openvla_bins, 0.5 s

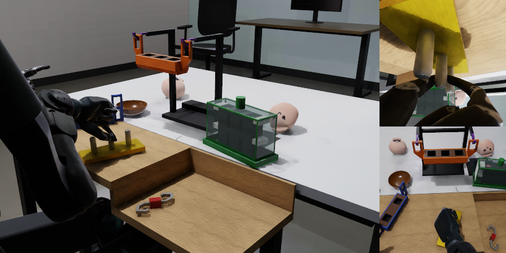R -194 31 1008, 70 62 36, -18 -34 92, 10, tips -3 99 167, -3 129 181, -15 93 120, -33 96 122, -55 97 119. L -425 -133 1097, 92 -1 -39, 29 -65 70, 90, tips -3 89 162, -3 198 157, 8 104 106, 27 105 107, 46 109 110. Camera 418, -1 -94 -34

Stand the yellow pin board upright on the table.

129 130 130 128 129 128 0 128 128 128 128 128 128 128 128 128 128 128 128 128 128 128 128 128 128 128 128 128 255 128 128 128 128 128 128 128 128 128 128 128 128 128 128 128
